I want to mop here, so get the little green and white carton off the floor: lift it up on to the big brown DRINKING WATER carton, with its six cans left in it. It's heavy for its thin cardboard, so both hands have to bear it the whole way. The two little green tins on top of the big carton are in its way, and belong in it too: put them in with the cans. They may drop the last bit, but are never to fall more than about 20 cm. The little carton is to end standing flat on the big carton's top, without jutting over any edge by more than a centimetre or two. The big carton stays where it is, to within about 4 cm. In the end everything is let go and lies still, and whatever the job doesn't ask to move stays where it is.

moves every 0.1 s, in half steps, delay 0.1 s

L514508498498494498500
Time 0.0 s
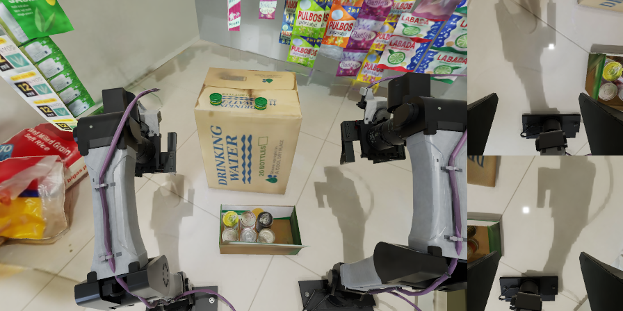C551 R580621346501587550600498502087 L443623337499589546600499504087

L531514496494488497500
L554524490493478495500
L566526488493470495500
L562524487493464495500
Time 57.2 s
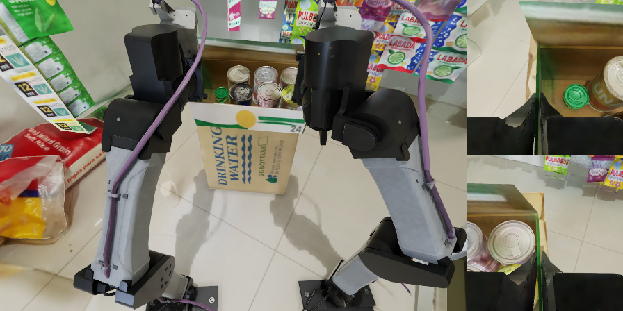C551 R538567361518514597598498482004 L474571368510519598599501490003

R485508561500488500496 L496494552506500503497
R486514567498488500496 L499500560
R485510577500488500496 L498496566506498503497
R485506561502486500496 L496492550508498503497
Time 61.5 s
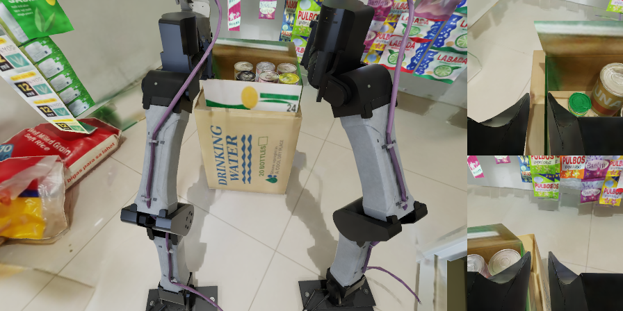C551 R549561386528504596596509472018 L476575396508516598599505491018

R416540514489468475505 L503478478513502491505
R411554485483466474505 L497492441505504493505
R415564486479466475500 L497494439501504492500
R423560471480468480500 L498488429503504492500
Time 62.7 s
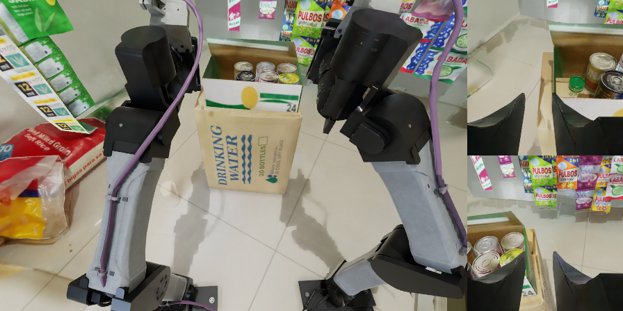C551 R546553361528495596596510473028 L471564370506502600600504494028

R414578516477468475500 L515534490491506495500
R413576518477468475500 L515534490491506495500
R414572516479468475500 L515530490491506495500
R414572514479468475500 L516530488491506495500
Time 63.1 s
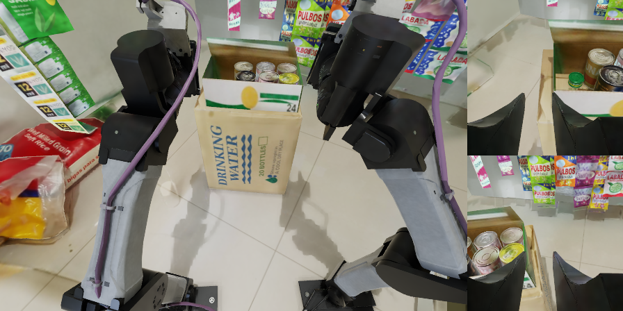C551 R545554358529496596596509472028 L470564367506502600600504494028

R414572514479466475500 L514530488491506495500
R413572518479466475500 L515532492491506495500
R415572522479466475500 L516532498491506495500
R412574528479466473500 L518536504491506495500
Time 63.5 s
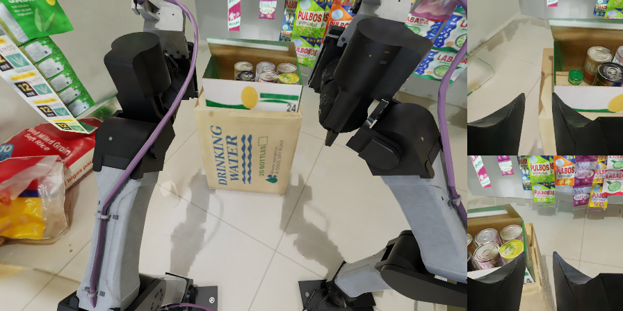C551 R545554355529496596595510472028 L470564365506502600600504494028

R412574532479466473500 L517538508491506495500
R409574534479466473500 L517536508491506495500
R409570534479466475500 L517530506493506495500
R410570532479466475500 L517528506493506495500
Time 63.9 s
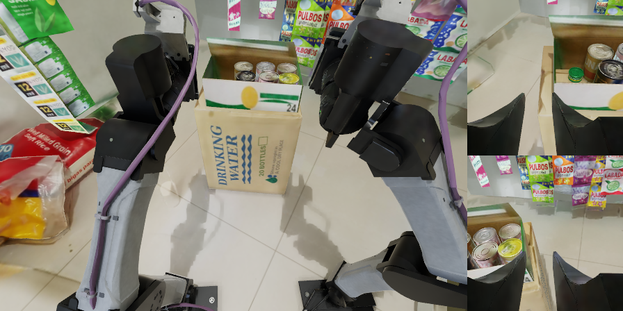C551 R546554355529496596595510471028 L470565364506503600600505494028

R409570534479466475500 L517528506493506495500
R409568534481464476500 L517528506493506495500
R409568534481464476500 L517526506493506495500
R409568534479464475500 L517528506493506495500
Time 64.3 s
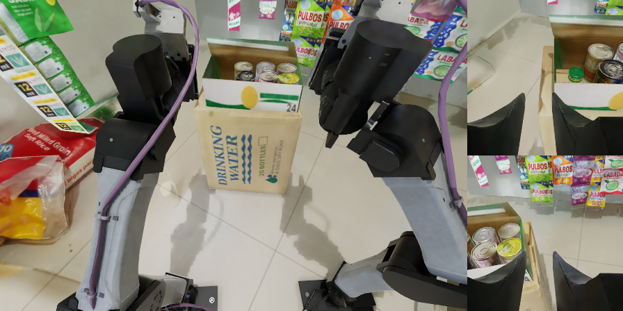C551 R546554355530497595595509471028 L470565364506503600600505494028

R409568534479464475500 L515522506495506493500
R409568534481464476500 L513522506495504493500
R409566534481464478500 L514518504495504493500
R407566533481464478500 L514514502497504494500
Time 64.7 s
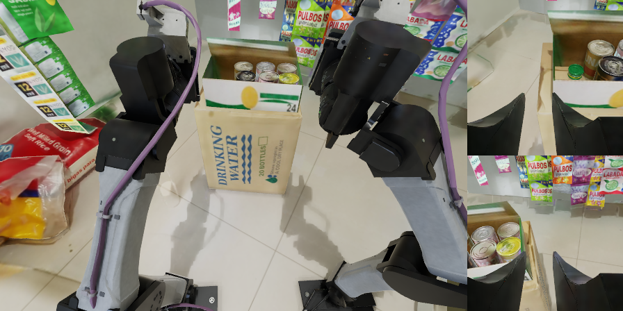C551 R546555355530497595595509471028 L470567365506505600600505493028

R409566534481464476500 L512514501497504494500
R409566534481464476500 L512514501497504494500
R409566534481464476500 L512514503497504494500
R409566534481464478500 L512514503495504493500
R409566534481464478500 L511516505495504493500
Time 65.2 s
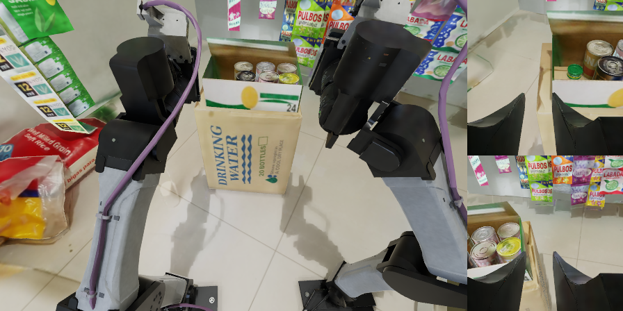C551 R546555355529497596595508471028 L471566365507505600600505493028

R414562532482466478500 L511514505497504494500
R414562532482466478500 L512514503497504494500
R416560532482466480500 L511516505495504493500
R418556531484468480500 L512516503495504493500
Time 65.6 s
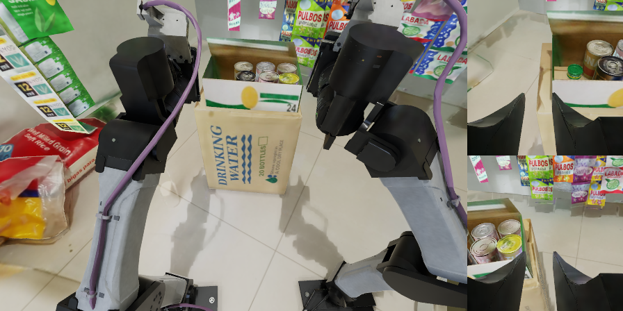C551 R545556355529498596596507471028 L471566365507505600600505493028

R418556531484468480500 L512514503497504494500
R418556531484468480500 L512514503497504494500
R420556533484468480500 L511516505495504493500
R420556533484468480500 L511516505495504493500
R426548529486470484500 L512514503497504494500
R430542526488470486500 L512514503497504494500
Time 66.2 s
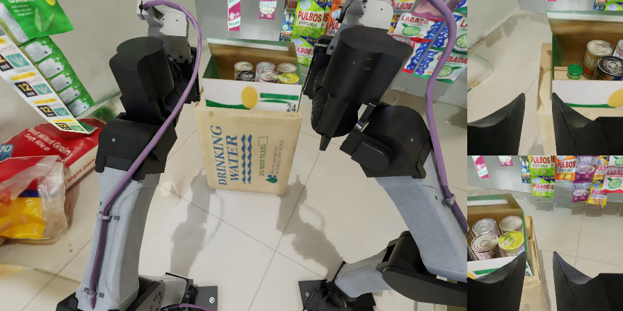C551 R543557356528499596596505473028 L471566365507505600600505493028

R433542524488470486500 L511516505495504493500
R433540524488470486500 L511516505495504493500
R435540524488472486500 L512514503497504494500
R435538524489472487500 L512514503497504494500
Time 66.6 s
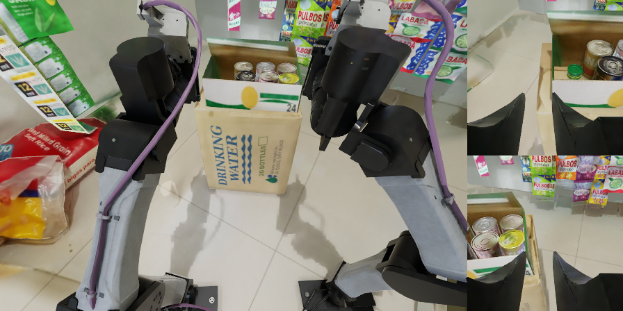C551 R543558356527499596596503473028 L471566365507505600600505493028

R435538524489472489500 L511516505495504493500
R435538522489472489500 L511516505495504493500
R435538522489472489500 L511514505497504494500
R435538522489472489500 L512514503497504494500
R437538523489472489500 L512516503495504493500
R437538523489472489500 L511516505495504493500
R437538523489472489500 L511514505497504494500
R500500500500500500500 L500500500500500500500
hold
R496500502
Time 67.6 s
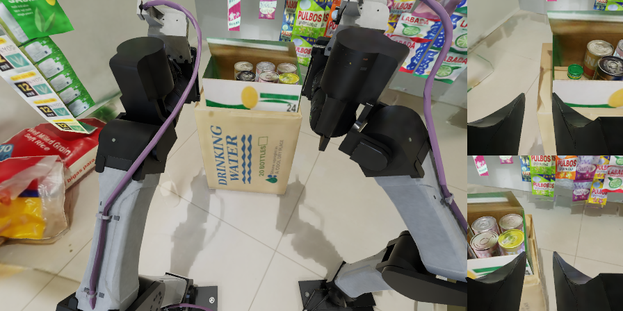C551 R543558356529499596596503471028 L470566365506505600600505494028

R485500504500490500500
R479500506500488500500 L504500500
R477502507500486498500 L504500500
R477502507500484498500 L504500500
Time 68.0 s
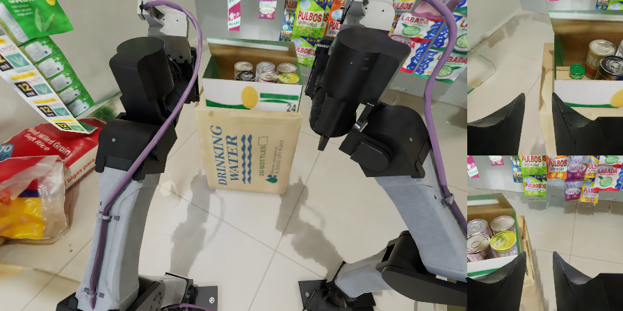C551 R545558355533499595594504467028 L470566365506505600600506494028

R475504507498484498500 L504500500
R475506509498484498500 L504500500
R475506507498484498500 L504500500
R475506507498484496500 L504500500
R475506507498484496500 L504500500
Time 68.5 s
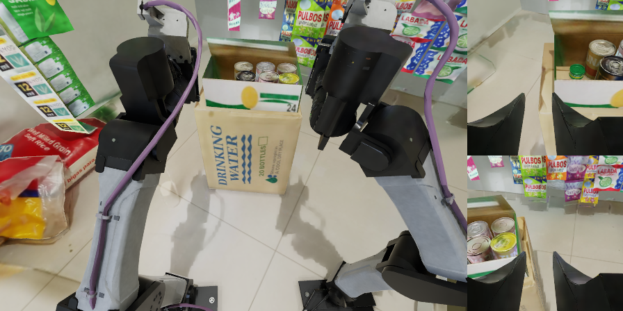C551 R545557355533499594594505467028 L470566365506505600600506494028

R475506507498484496500
R475506509496484496500
R475508507496484496500
R473506507498484498500
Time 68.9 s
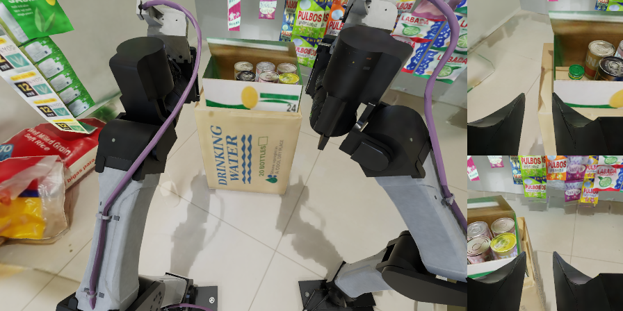C551 R546557355533499594594505467028 L470566365506504600600505494028

R473508509498484496500
R473508509498484496500
R471508509496482496500
R471510509496482496500
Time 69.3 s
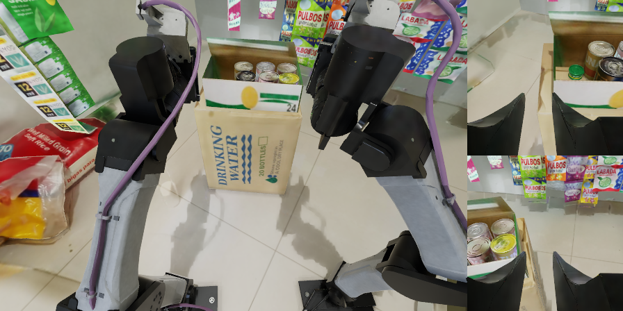C551 R546557355533498594594506467028 L470566364506504600600505494028

done
